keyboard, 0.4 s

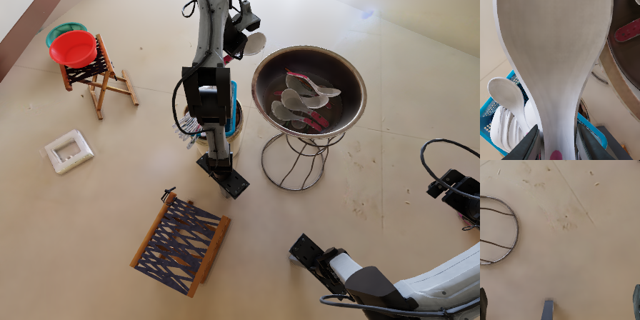R 488 501 91, 32 89 32, 72 -1 -69, 98. L -9 551 577, 28 93 21, 64 -2 -77, 25. Camera 1169, 0 94 35, 100 0 0

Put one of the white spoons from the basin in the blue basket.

L> a63 f86 w3 k8 q18 l3 x19
